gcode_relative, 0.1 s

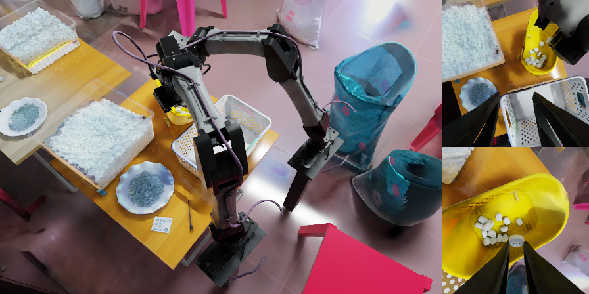R 480 -65 127, 34 3 -94, 67 -71 22, 20. L 368 78 244, 41 -8 -91, -20 -98 -1, 49. Camera -156 429 961, 36 -39 -84, -74 -68 0

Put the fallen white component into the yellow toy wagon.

T1 G91 G1 X0.1 Y-0.4 Z-0.1 A0.0 B0.4 C0.1 S18.2
T2 G91 G1 X0.0 Y0.0 Z0.0 A0.0 B0.0 C0.0 S49.1
